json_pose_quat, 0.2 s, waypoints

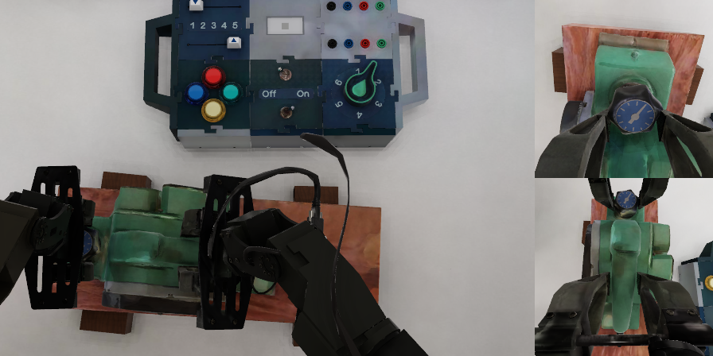R 337 73 204, 5 52 -86, 100 -6 2, 31. L 351 203 162, 0 0 -100, 100 -2 0, 39. Camera 295 -14 907, 17 -1 -98, -1 -100 0
{"right": {"position": [0.337, 0.073, 0.204], "rotation": [0.176, -0.700, -0.662, -0.203], "gripper": 0.031}, "left": {"position": [0.351, 0.203, 0.162], "rotation": [0.000, 0.715, 0.700, 0.001], "gripper": 0.039}}

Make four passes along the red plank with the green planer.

{"right": {"position": [0.338, 0.120, 0.228], "rotation": [0.167, -0.697, -0.662, -0.219], "gripper": 0.000}, "left": {"position": [0.355, 0.244, 0.170], "rotation": [0.002, 0.718, 0.696, 0.008], "gripper": 0.000}}
